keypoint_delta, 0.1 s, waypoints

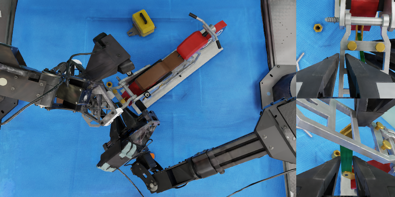R -59 560 82, -49 25 83, 70 -46 55, 14. L -84 514 113, 26 95 19, 66 -3 -75, 6. Camera 675, 4 98 19, 100 -4 0

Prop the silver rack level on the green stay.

R497502499512494509492506493 L508494507484504494491504485
